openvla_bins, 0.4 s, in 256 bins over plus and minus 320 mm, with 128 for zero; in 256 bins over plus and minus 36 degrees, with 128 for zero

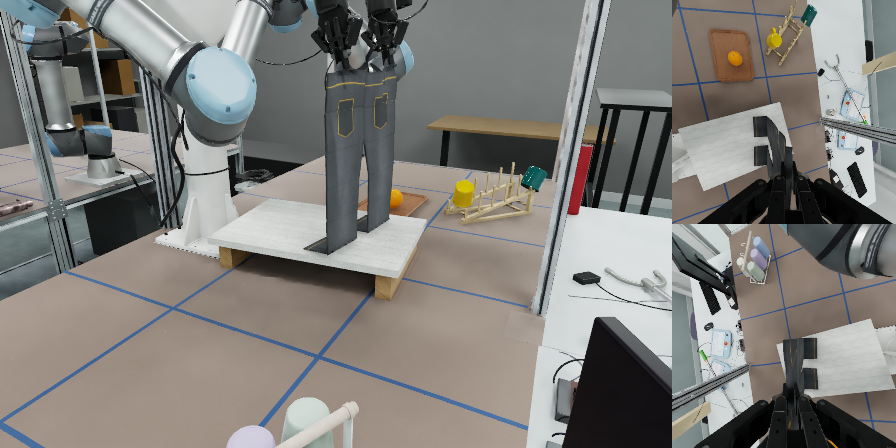R 15 -362 1036, 19 96 22, -78 2 63, 12. L 135 -421 1181, 16 97 17, 78 -2 -62, 12. Camera 603, 1 -93 -37

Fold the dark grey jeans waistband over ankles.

117 104 128 128 128 128 0 117 104 128 128 128 128 1
